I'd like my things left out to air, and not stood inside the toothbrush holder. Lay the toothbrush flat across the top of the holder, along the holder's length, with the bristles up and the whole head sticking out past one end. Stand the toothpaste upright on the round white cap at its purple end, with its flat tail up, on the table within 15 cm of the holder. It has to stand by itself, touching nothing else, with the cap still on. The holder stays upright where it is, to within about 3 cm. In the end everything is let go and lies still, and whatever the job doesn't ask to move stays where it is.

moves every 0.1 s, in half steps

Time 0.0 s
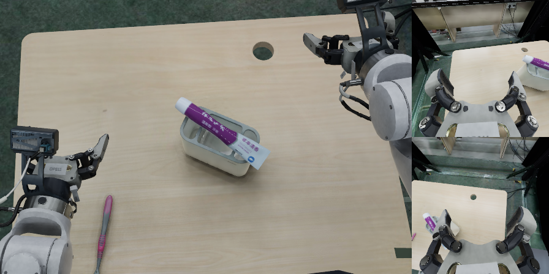C570 R558693370480555581598503522126e602705266 L443717333506525597600499494126e436710194

L514502501494512510460
L530504501487524517460
L534498504489528521460
L534496502489528521460
L536500502487528521468
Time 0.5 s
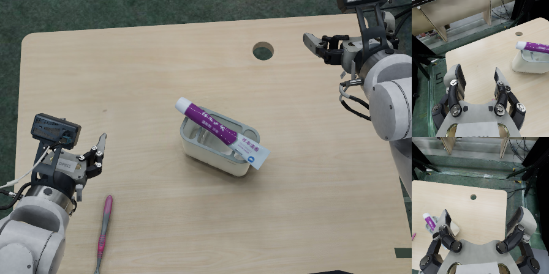C570 R558693370480555581598503522126e602705266 L450719333521538590595513472061e427709199

L536498504487530521483
L536498504487530523495
L532498504489528523500
L534500504489528521500
L534502504487528521500
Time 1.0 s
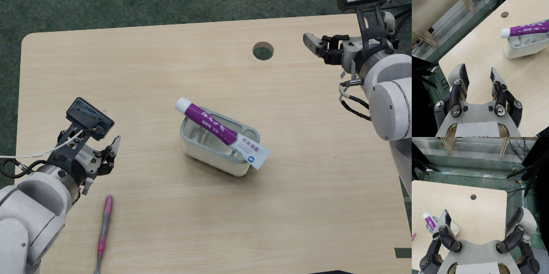C570 R558693370480555581598503522126e602705266 L459720333534555577581525447050e418708212

L534500504487528521500
L534498504487530521500
L534500504487530523500
L532500506487528523500
L534500506489528521500
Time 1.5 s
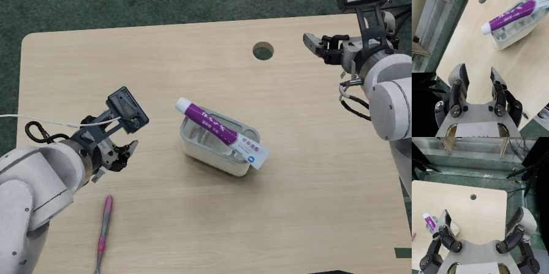C570 R558693370480555581598503522126e602705266 L468721332539571558558530424050e413704229

L534500506489528521500
L534502504489528523500
L536500504491528526500e480456579
L540500504493526526500e478450579
L534504506497526530500
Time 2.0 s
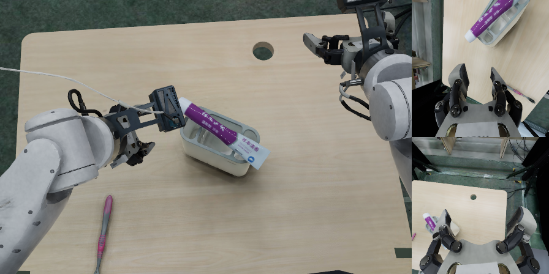C570 R558693370480555581598503522126e602705266 L476722333534584542531533411050e411696247

L540504504499526530500
L544502502501526530500e511460567
L546502502505524530500e509454565
L538502504508524532500
L542504502506524532500
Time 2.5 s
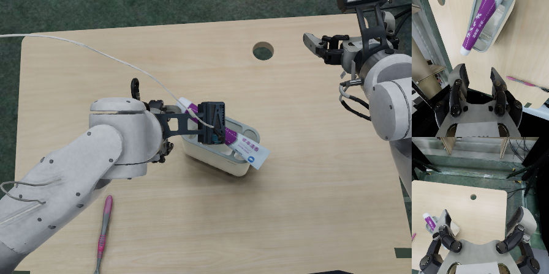C570 R558693370480555581598503522126e602705266 L486723333519590539501539408050e416688262

L544504502506522532500e523444565
L542502502506522532500e521428569
L540502504508524532500
L540502504508524532500
L540504504506524532500e547426558
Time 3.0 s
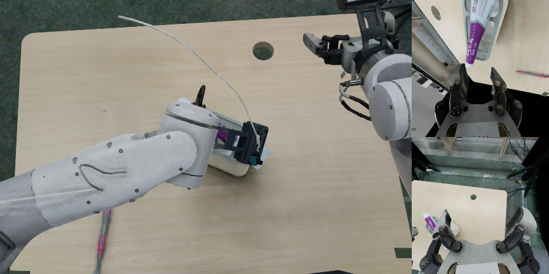C570 R558693370480555581598503522126e602705266 L497724333502591542472540413050e423674277

L522500505505514520500e528438539
L518500505505512518500
L520502503505514520500
L528502499505514518500e543458526
L514502503503508512500e525454521
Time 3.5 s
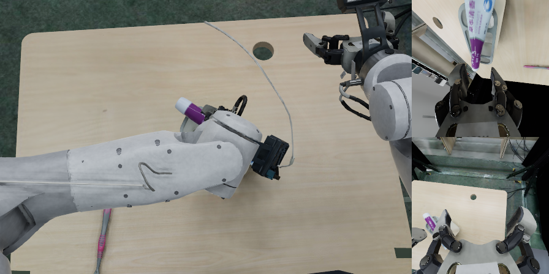C570 R558693370480555581598503522126e602705266 L502725334493589546456538419050e432663284

L508500504503506512500
L510500502501506512500
L516500501502508510500e529462513
L514500503504508510500e529452515
L510498506505508514500
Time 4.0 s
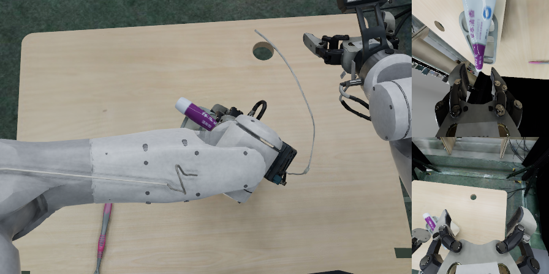C570 R558693370480555581598503522126e602705266 L505725334487587548447535423050e438655288

L510502502504508510500
L506500500502504504500e516474505
Le510476504
L500496504
hold
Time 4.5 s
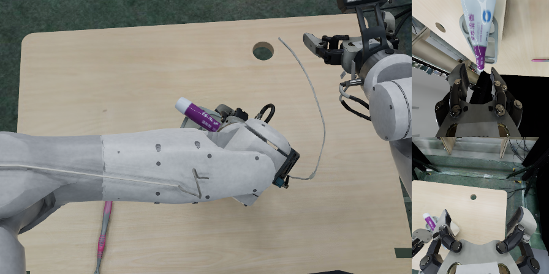C570 R558693370480555581598503522126e602705266 L506725335486586549444534424050e442651289

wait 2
L496520510498500502500
L493534520496500504500
L489538519496500504500e518486503
L493530516496500502500e520474505
L491514516
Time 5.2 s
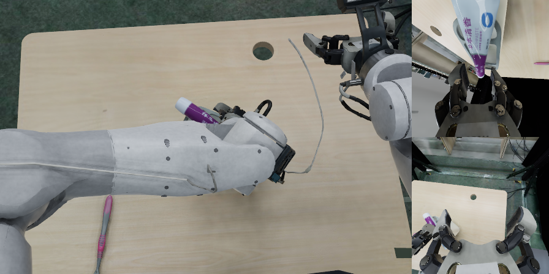C570 R558693370480555581598503522126e602705266 L505732338485587547444531423050e445649289

L493512512
L498514508
L496516506e512486503
L496514506e514482503
L494510510
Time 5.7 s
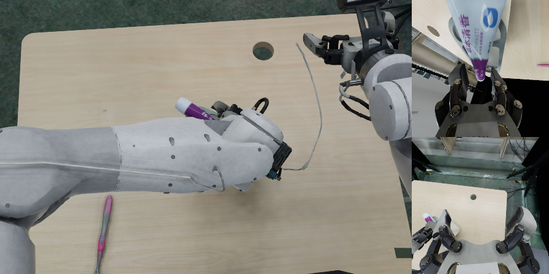C570 R558693370480555581598503522126e602705266 L505735340484587547444531423050e446648289

L496512508
L498512506
L500506502
hold
hold
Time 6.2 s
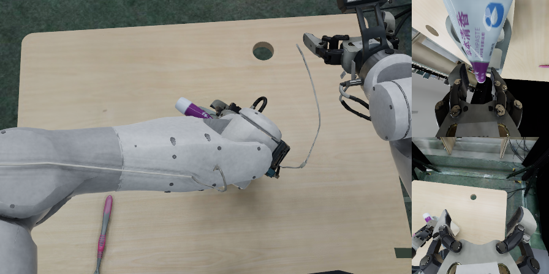C570 R558693370480555581598503522126e602705266 L504736341484587547444531423050e447648289

hold
hold
L500502500500500502460
L500502500500500502460
L500502498500500500464
L498500498500500500471
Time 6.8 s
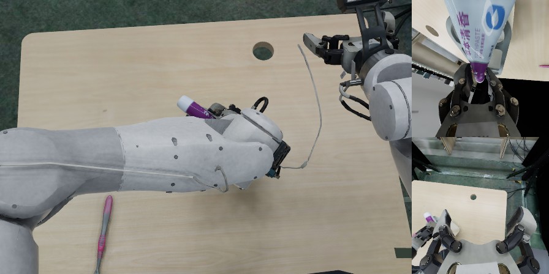C570 R558693370480555581598503522126e602705266 L504736341484587547443531424029e447648289

L498500500500500500471
L498500500500500500472
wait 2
L500474500
L500448500
L504424500498498492490
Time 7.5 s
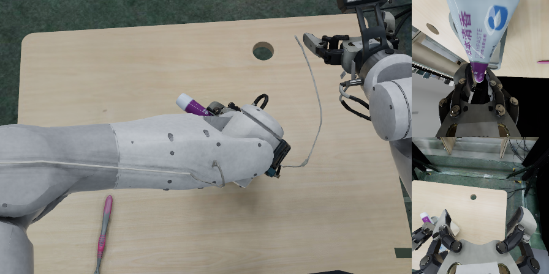C570 R558693370480555581598503522126e602705266 L504731340484588545444530423028e445645289

L504418494495496484490
L503436488493494474490
L505456480492494468490e438472489
L503472472488492465490e437486485
L503474476488492465490
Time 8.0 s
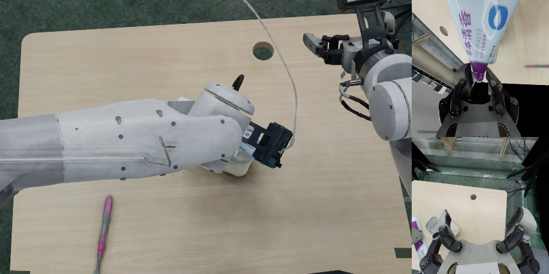C570 R558693370480555581598503522126e602705266 L505719335505593537457535417028e431639287

L503482474486492465490
L503488472486492465490
L503494472488490463490
L503498472488490463490
L503502472486492465490
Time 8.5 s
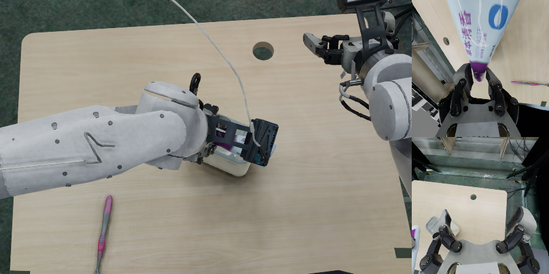C570 R558693370480555581598503522126e602705266 L506718328532591526475535410028e415644280

L503502474486492465490
L501506474488490465490
L501510474488490465490
L501514472486492465490e456548460
L501514472486492465490e460548458
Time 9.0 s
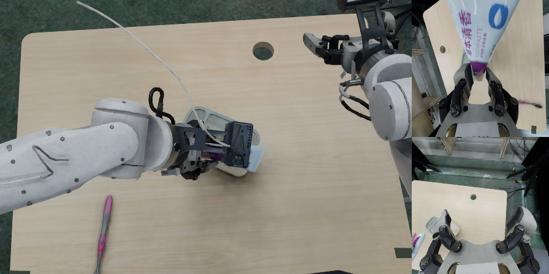C570 R558693370480555581598503522126e602705266 L507720321558580518492528404028e403653271

L503518472486492465490
L503520474486492465490
L499526474486490465490
L497530474486490467490
L497538474486490467490
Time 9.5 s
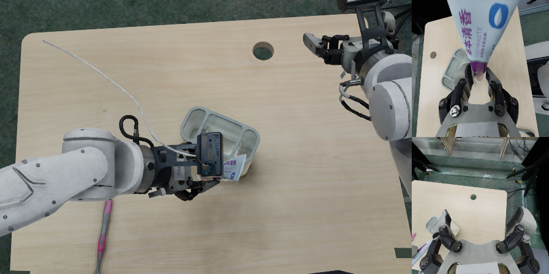C570 R558693370480555581598503522126e602705266 L508726313579559514506516401028e397663262

L499542474486490465490
L497550474485490469490
L497548478485492473490
L499536484489494479490
L500530492494496490490e507532486
